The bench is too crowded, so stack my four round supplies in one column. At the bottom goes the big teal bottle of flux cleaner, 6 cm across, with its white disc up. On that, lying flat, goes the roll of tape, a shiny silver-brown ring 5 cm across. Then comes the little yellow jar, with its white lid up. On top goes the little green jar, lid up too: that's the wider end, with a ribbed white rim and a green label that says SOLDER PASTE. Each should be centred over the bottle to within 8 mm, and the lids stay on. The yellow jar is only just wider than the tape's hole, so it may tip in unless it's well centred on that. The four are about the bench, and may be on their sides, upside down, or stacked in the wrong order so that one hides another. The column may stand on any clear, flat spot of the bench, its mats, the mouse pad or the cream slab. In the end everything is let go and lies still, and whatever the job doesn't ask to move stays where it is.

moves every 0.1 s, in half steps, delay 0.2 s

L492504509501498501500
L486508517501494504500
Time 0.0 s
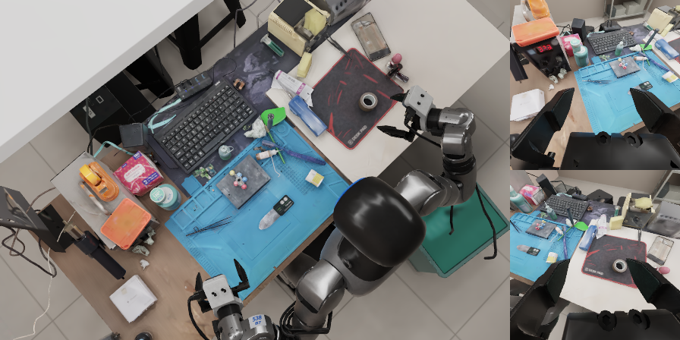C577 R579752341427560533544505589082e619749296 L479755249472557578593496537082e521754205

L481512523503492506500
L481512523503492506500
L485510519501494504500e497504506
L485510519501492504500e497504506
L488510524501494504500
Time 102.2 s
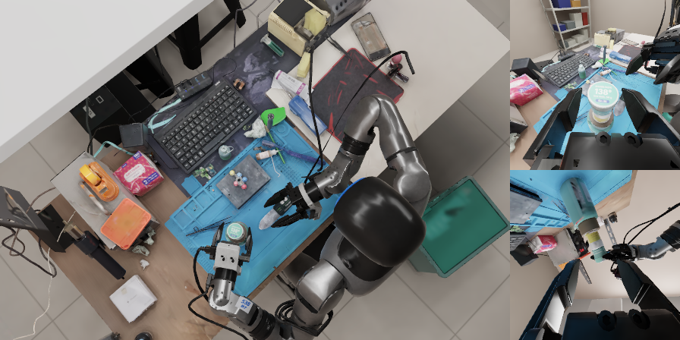C577 R508762278416534458528461413053e565725332 L490760273516533593599499483058e520757208

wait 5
L497486480
L494470458
L486446428494502500500
L480430411492506500500
L480432417500502500500
L482440430511496503500e511454466
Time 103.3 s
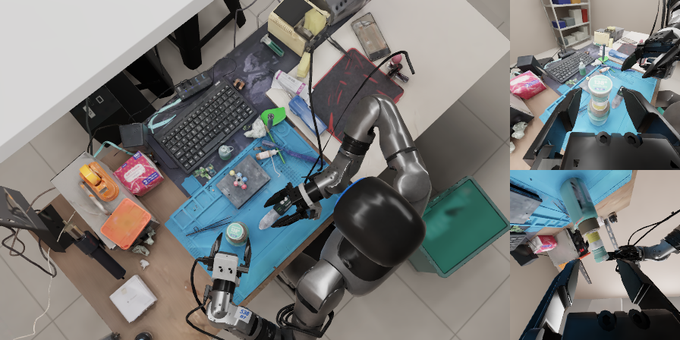C577 R508762278416534458528461413053e565725332 L489756264517537591598498482058e520753205

L488460458511496503500e512468476
L493474482507498504500
L494482500506500506500
L497490500
L497490500
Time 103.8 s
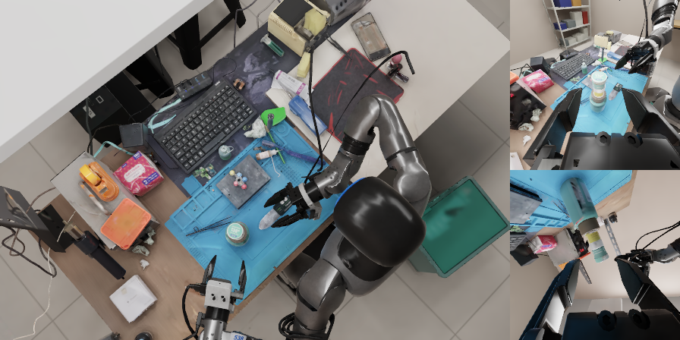C577 R508762278416534458528461413053e565725332 L487748253517535592599497483058e520746200

L497492500
L497494500
L499496499
hold
hold
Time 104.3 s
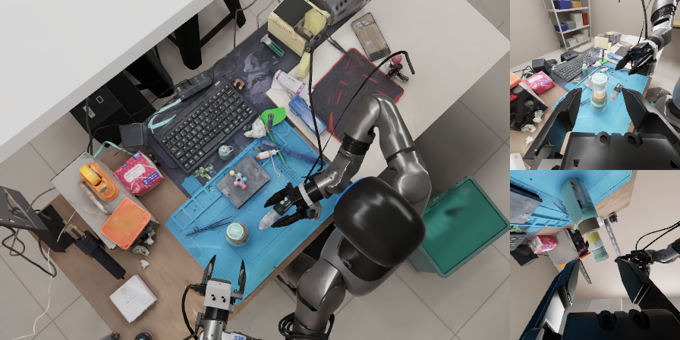C577 R508762278416534458528461413053e565725332 L486747253516534593599499483058e520746200

hold
hold
hold
hold
hold
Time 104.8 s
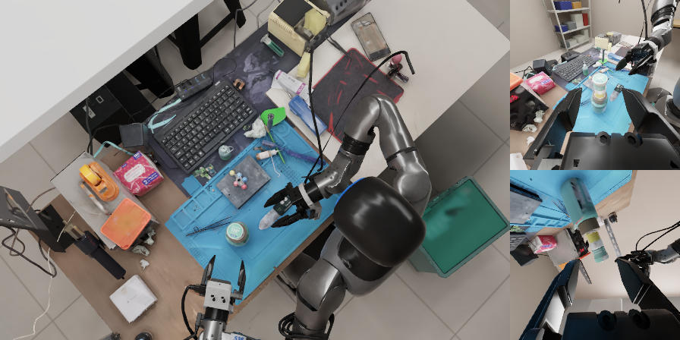C577 R508762278416534458528461413053e565725332 L486747253516534593599499483058e520746200

hold
hold
hold
hold
hold
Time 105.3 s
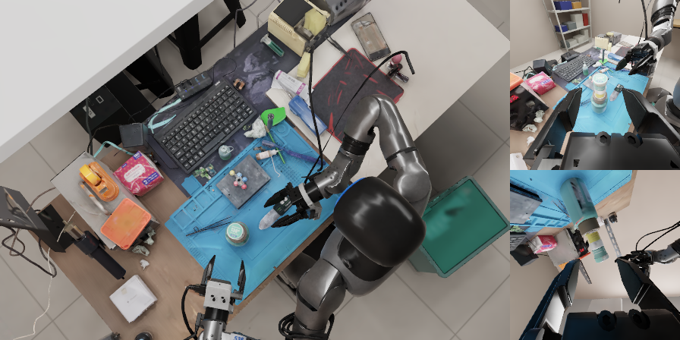C577 R508762278416534458528461413053e565725332 L486747253516534593599499483058e520746200

hold
hold
hold
hold
hold
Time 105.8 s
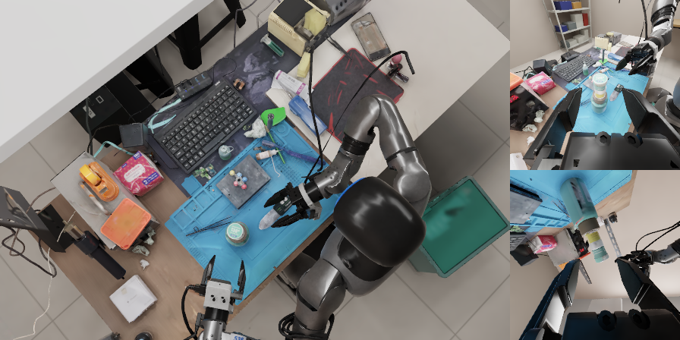C577 R508762278416534458528461413053e565725332 L486747253516534593599499483058e520746200

done
